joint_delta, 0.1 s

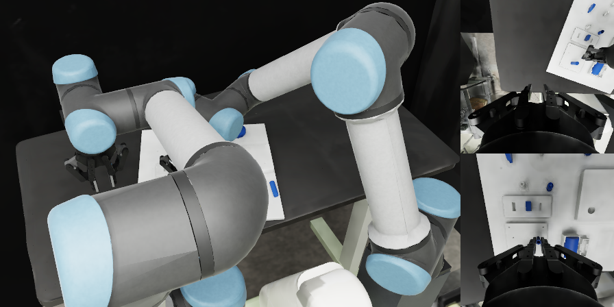R joints -149 -66 107 -132 -90 50, 420 158 54, 0 0 -100, -33 -94 0, 11. L joints -182 -109 126 -107 -90 -2, 342 371 209, -1 0 -100, 0 -100 0, 27. Camera -441 413 974, 67 -30 -68, -41 -91 0

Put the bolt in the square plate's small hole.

R500502501498500500489 L500500500500500500501
